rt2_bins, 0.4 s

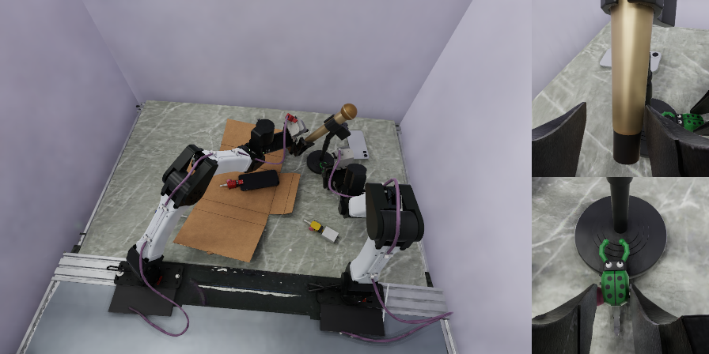R 410 -246 44, 87 29 -39, 32 -95 0, 30. L 483 -160 155, 44 -90 1, -88 -43 -17, 52. Camera -173 -46 924, 53 2 -85, 8 -100 2

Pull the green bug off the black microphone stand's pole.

0 107 127 149 127 129 129 255 126 140 132 128 128 130 100
